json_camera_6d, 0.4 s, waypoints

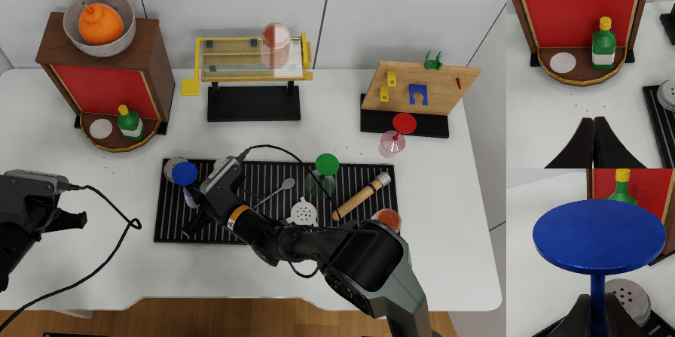R -127 34 936, -73 -43 53, 64 -71 30, 7. L -339 34 792, 11 -52 85, 99 13 -5, 0. Camera 1001, 0 -39 -92
{"right": {"position": [-0.127, 0.034, 0.936], "rotation": [-0.245, -0.562, -0.790, 0.640, -0.706, 0.304], "gripper": 0.007}, "left": {"position": [-0.339, 0.034, 0.792], "rotation": [0.088, -0.844, -0.529, 0.990, 0.132, -0.048], "gripper": 0.000}}

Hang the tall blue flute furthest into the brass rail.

{"right": {"position": [-0.128, 0.018, 0.903], "rotation": [-0.229, -0.552, -0.802, 0.639, -0.707, 0.304], "gripper": 0.000}, "left": {"position": [-0.339, 0.034, 0.792], "rotation": [0.087, -0.845, -0.527, 0.990, 0.133, -0.049], "gripper": 0.000}}
